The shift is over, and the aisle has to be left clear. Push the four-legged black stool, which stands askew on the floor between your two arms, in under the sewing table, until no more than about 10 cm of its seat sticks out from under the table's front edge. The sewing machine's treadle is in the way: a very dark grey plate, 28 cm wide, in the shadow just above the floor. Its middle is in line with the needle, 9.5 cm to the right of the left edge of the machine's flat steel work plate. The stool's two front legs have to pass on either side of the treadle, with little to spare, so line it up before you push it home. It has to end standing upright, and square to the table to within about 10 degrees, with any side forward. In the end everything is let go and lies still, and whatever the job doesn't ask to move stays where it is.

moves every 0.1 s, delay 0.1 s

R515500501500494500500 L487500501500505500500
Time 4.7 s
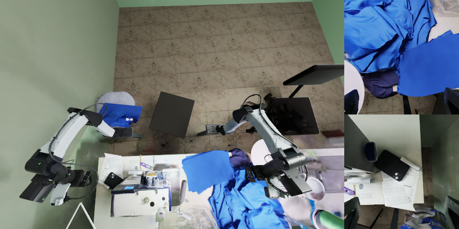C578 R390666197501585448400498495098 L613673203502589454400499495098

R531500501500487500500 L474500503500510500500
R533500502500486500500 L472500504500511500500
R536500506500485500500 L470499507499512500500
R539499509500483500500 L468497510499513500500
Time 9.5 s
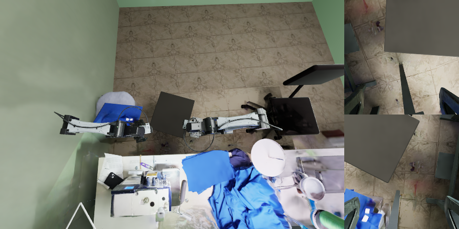C578 R459718267539591509524500403098 L542726277480598509522496597087

R494531510500494503500 L502531531500517494487
R494529509500494503500 L501528528500516495494
R494527510500494503500 L500527529500516494487
R494526510500494504500 L499526532500516494487
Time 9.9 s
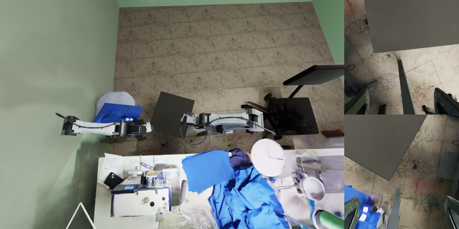C578 R457727269537592511528500404098 L542734285487599511537494593071

R494524510500494504500 L499524532501516494494
R494524509500494503500 L498522534501516495487
R494524509501494503500 L495520536501516495487
R493524509501494503500 L493518540502516496494
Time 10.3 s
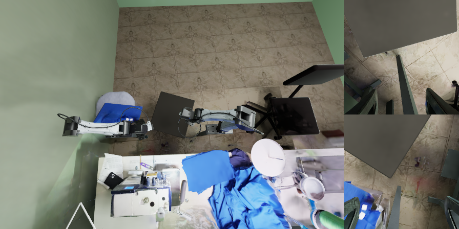C578 R456735272533594512532501405098 L544744295498599510551492585053

R493524509501494504500 L489515542503515497487
R494523510501494503500 L487513544504515498487
R494523509502495503500 L488514546503515497494
R494516508502496503500 L490508535503511499500
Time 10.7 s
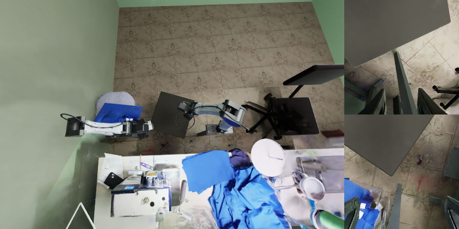C578 R454743273530595514535502406098 L543751306507599509564488576038

R494516508502496503500 L492508536504511499487
R496517509502495502500 L492509539504511499487
R493522509502495503500 L492514546503513497494
R493517508501495503500 L494510536503510498500
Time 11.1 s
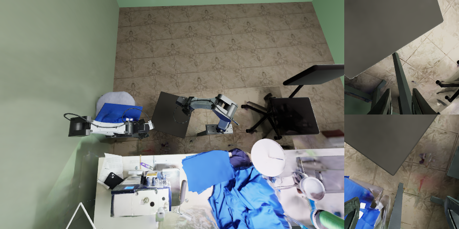C578 R453749275527595515537504407098 L543756316512599507572486568025

R493516508501495503500 L496510536503510498487
R495517508502495502500 L498510539503511497487
R494521508502495503500 L499514546503512496494
R493516507502496503500 L500510535503509497500
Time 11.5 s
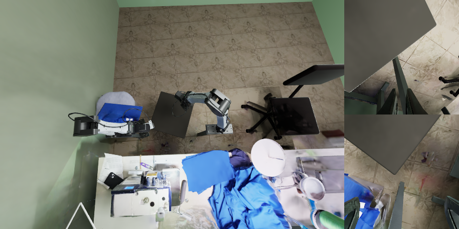C578 R452755276525596516539505408098 L542762327516599506579484559013

R493516508502496502500 L502511534503509496487
R495517508502496502500 L502512538503509496487
R492522508502495503500 L503517545503511496500
R492516507502496503500 L505512535502509496500
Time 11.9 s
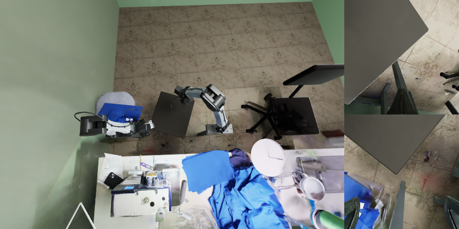C578 R451760277523596517541507409098 L543767337520598504583481552000

R492517507502496503500 L505512534502508496500
R494519508502496502500 L504514537502508496500
R492524509502495503500 L504519542503508496500
R491518507502496504500 L507515533502507496500
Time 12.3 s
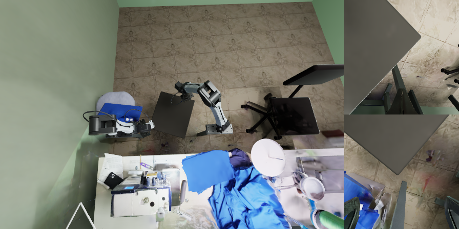C578 R450767278521596519542508410098 L545772347524597501587478545000

R492520507502496504500 L507517531502506495500
R494524508503495502500 L504520534502506495500
R492531509503495503500 L503526538503506495500
R490523508502495504500 L506521529503505495500
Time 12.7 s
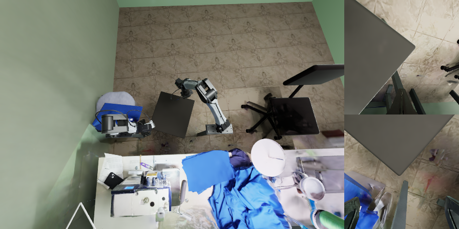C578 R449774279519596520544510411098 L546779356528596498588475540000

R490525508502495504500 L508523525503505495500
R497530510503495501500 L508527524503504496500
R496536510503495502500 L508533525503504496500
R497527509502496502500 L510527519502504496500
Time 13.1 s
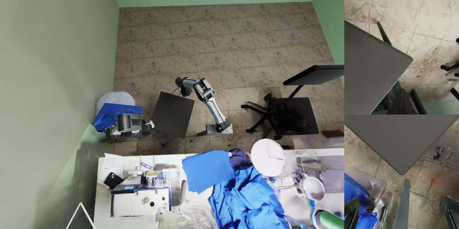C578 R446784281515596522546512412098 L548788363531595497589472536000

R501523508502496500500 L508524515503503496500
R504521508502496499500 L504519513503502497500
R502521507502497500500 L502518513504502498500
R501518506502497500500 L503517511503502498500
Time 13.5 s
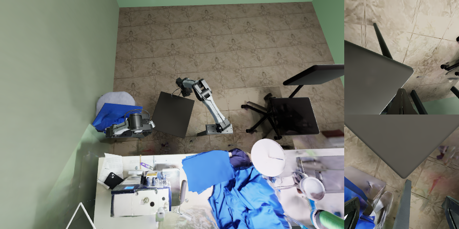C578 R446793282514596522548513413098 L550796365534594496589470534000

R502515506502497500500 L504515510503502498500
R502512506502497500500 L504512511503502499500
R503510506502497499500 L503510511504502499500
R501510506502497499500 L503510511504502499500
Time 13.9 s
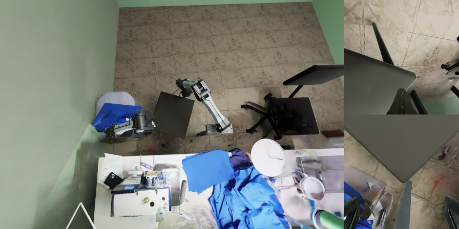C578 R446797282514596523548514413098 L551801366535594495589469534000

R501510506502497500500 L502510511504501499500
R501510506502497500500 L502510510503501499500
R502507506502497499500 L502508509503501499500
R502505505501497499500 L502505509503501499500
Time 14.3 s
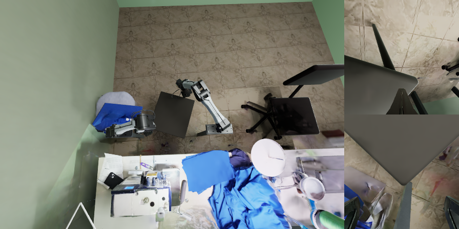C578 R446800283513596523548514414098 L551804366535594495589469533000

R502503505501497499500 L502502509503501499500
R503502505 L501501509503501499500
R502502504 L502502508503501499500
R502502504 L502502508503501499500
